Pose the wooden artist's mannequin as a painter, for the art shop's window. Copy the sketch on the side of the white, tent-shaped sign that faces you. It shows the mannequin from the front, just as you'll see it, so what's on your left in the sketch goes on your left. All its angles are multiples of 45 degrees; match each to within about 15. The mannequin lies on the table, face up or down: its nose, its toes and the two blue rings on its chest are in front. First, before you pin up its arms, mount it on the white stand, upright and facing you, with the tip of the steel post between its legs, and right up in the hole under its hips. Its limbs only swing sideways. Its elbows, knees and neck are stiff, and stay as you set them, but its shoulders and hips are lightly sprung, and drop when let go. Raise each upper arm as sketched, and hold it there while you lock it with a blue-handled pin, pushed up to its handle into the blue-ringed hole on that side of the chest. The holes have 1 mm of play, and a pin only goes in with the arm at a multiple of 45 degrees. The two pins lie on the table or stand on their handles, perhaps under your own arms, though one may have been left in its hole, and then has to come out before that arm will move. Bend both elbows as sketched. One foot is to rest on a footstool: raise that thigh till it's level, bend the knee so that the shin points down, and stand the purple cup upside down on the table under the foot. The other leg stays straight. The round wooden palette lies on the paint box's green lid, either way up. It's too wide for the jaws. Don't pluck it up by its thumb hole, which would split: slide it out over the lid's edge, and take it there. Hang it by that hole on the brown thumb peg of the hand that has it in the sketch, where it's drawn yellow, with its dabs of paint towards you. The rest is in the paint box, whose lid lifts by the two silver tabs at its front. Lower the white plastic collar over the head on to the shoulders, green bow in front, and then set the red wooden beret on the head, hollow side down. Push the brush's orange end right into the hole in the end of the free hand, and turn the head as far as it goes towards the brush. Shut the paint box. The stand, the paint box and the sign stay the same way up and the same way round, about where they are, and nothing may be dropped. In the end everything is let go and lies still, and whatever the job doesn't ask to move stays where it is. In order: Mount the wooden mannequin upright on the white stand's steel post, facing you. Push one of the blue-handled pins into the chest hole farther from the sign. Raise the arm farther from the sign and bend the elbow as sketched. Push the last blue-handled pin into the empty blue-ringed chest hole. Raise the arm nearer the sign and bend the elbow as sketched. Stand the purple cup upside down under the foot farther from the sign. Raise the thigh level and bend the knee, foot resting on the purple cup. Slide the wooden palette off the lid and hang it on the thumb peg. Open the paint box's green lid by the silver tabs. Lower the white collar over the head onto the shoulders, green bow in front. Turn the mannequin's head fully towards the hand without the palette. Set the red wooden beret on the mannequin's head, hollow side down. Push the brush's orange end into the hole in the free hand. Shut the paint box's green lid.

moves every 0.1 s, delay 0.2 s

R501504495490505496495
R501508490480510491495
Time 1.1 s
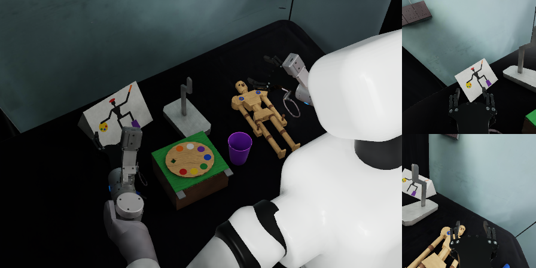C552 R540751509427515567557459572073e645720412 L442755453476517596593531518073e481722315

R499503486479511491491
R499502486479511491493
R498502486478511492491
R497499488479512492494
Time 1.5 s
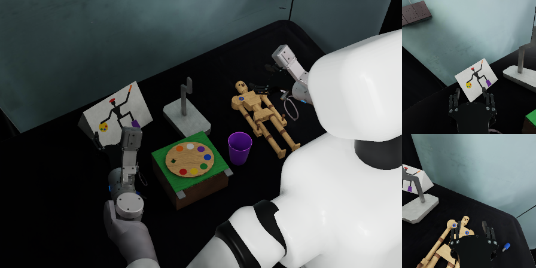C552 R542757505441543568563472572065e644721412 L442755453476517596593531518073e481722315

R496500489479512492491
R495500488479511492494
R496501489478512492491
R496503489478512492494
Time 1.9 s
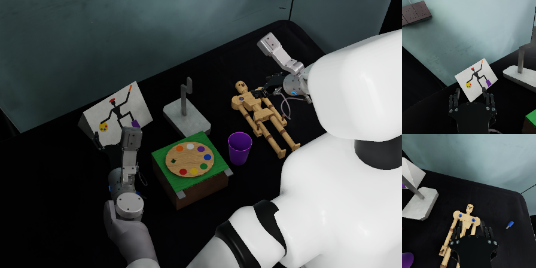C552 R543760499461572558572485568054e632724414 L442755453476517596593531518073e481722315

R500504490477512489491e478472546
R505507489474513486494e472469546
R506507486471515484491e483442565
R506506485469516483493e487412579
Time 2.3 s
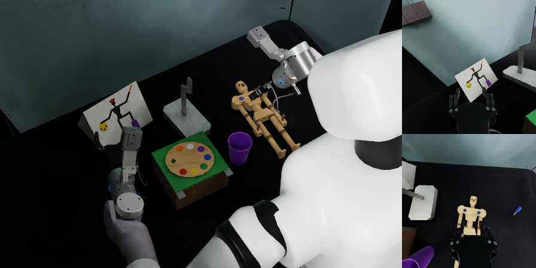C552 R541762494475588540581496559044e621720424 L442755453476517596593531518073e481722315

R514503493477513484500e493425563
R524500505487511486500e497445541
R522496514497507491500e500471519
R509497509501502497500
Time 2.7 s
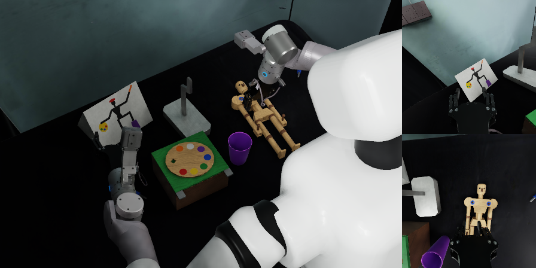C552 R539765487488598514586503550036e617704440 L442755453476517596593531518073e481722315

R502500501
hold
hold
hold
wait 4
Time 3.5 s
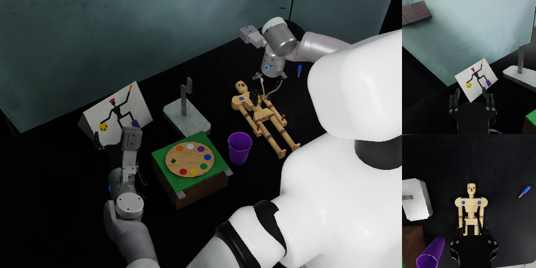C552 R543764490494599513589499547036e617698444 L442755453476517596593531518073e481722315

R498511503
R497519506
R497517502
R497514500e499490505
R497514500e500488507
R503511506
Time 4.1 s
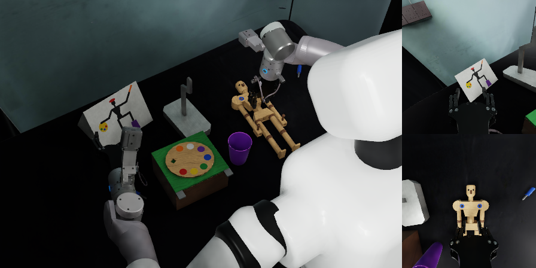C552 R541770491494599513589499546036e615699444 L442755453476517596593531518073e481722315

R502508505
R499507502
R497505499
R498506499e499493504
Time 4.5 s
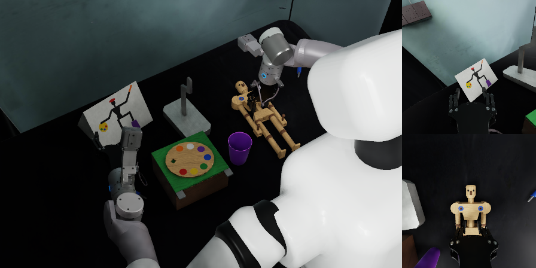C552 R542774493494599514589499546036e614696445 L442755453476517596593531518073e481722315

R498507500e499492504
R501505504
R501504504
R499502501
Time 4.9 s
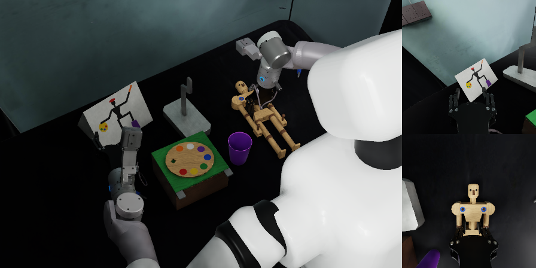C552 R541777492494599513588499547036e614695446 L442755453476517596593531518073e481722315

R498501500
R498500500500500501478
R498500499500500501478
R499500500500500500486
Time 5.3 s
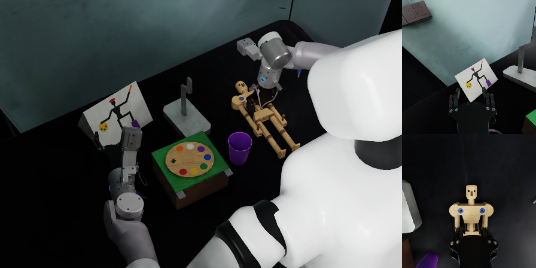C552 R542778493494599513589499546032e613695446 L442755453476517596593531518073e481722315

R499500500500500500491
R499500500500500500491
R499500500500500500491
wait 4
R500486500
R500472501
R502460516506498495490
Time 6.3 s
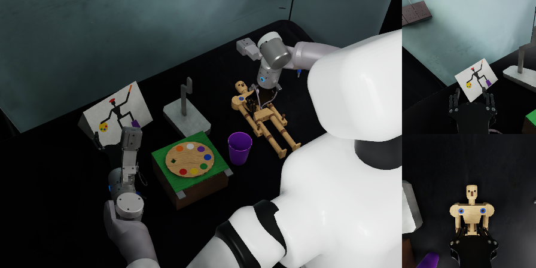C552 R542777493494599513589499546023e613694446 L442755453476517596593531518073e481722315

R507457529511497489490
R506457534514496485490
R507458537515495483490e475466510
R500454533518494488490e487465510
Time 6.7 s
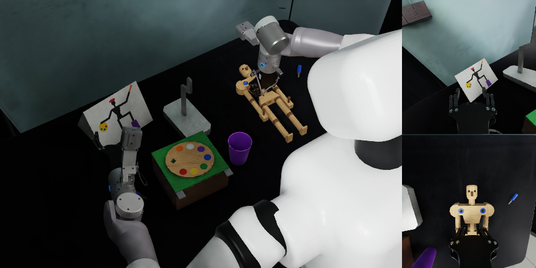C552 R545763500506597523586484547023e612688448 L442755453476517596593531518073e481722315

R496448531521492493490
R481450512522490504490
R472453499522489513490
R466458487519487518490e532484504
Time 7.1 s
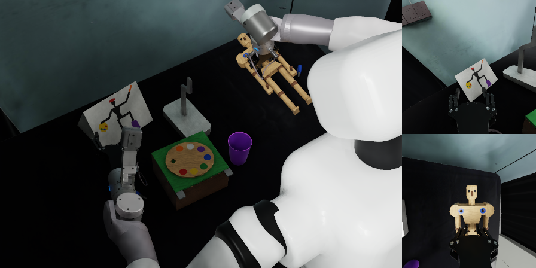C552 R544745512515586549578459547023e608678451 L442755453476517596593531518073e481722315

R466462482517487520490e530486502
R466464479516486521490
R465468476514487523490
R465473473513487523490
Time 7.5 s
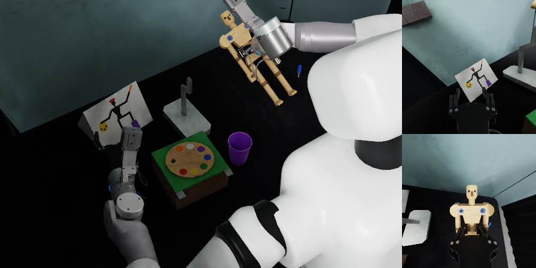C552 R529728507484568571580467550023e619675452 L442755453476517596593531518073e481722315

R465475471513487523490
R466477470513488523490
R466478469513489522490
R466481467513489522490
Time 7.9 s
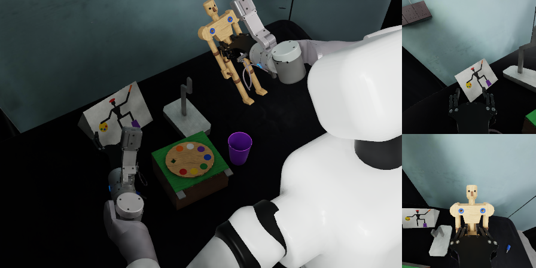C552 R514714497450540577579483559023e626678451 L442755453476517596593531518073e481722315

R464483463514489523490
R472497459513496520490e475539488
R479510456512502517490e466548481
R489528463506508510490
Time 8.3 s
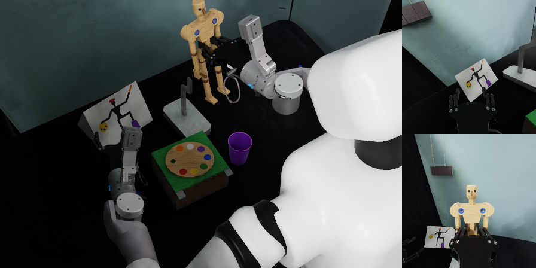C552 R500704484433502574574493567023e622687448 L442755453476517596593531518073e481722315

R498539473502513503490
R494527493501508500490
R485513508e493523483
R486503521e498519485
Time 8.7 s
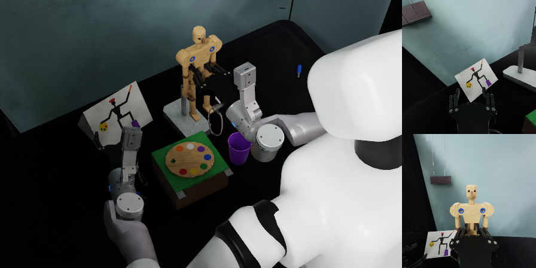C552 R497714472443486581582496557023e609702441 L442755453476517596593531518073e481722315

R489507522
R493503513
R497498504
R498496501
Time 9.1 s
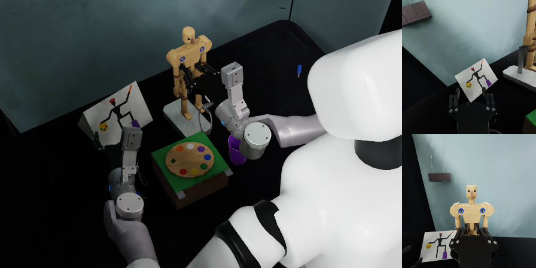C552 R492717479444487582583496556023e606708437 L442755453476517596593531518073e481722315

R499497501
R499497500
R499497500
R499497500
R499498500
hold
